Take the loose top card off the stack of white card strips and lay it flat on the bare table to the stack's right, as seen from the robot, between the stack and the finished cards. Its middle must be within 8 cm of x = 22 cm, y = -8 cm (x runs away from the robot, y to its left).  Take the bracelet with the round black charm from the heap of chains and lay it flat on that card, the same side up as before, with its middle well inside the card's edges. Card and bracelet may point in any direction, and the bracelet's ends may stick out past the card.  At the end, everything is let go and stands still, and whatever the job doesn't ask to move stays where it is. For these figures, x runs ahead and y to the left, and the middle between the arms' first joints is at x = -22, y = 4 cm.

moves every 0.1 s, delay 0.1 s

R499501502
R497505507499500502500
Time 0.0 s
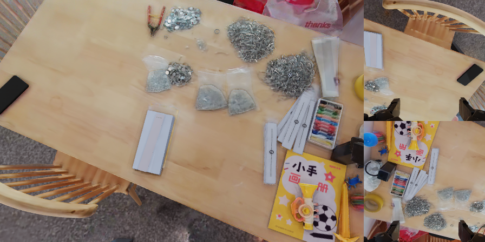C572 R576601273501588548400499504087 L394602281504588547400502505087

R493511515497501504500
R488519525495501507500
R481528536493502509500
R472536546490503510500
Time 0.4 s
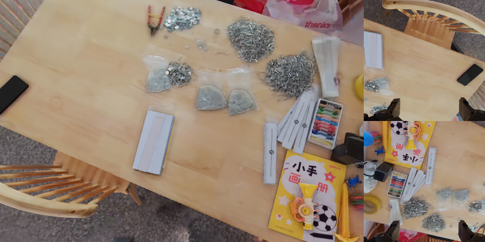C572 R574604276499589546400496505087 L394602281504588547400502505087

R460547555488503511500
R446557562486504511500
R431568566484504510500
R414579567482505509500
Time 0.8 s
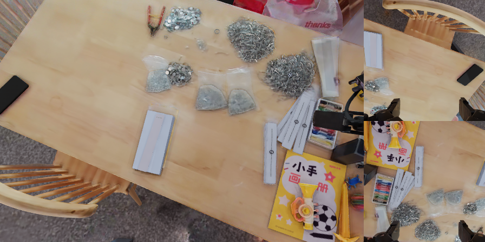C572 R565614289492592538401488508087 L394602281504588547400502505087

R429563550486504506500
R417571546485504504500
R404578540485504502500
R421563530488503501500
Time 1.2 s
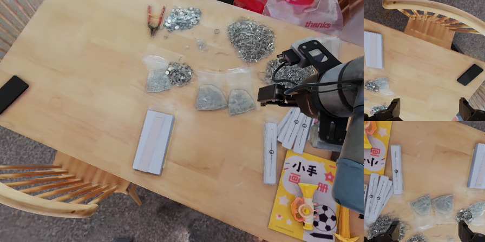C572 R547631302487596526402483514087 L394602281504588547400502505087

R406574526487504500500
R394583518487505498500
R414567512490504498500
R402577504489504496500
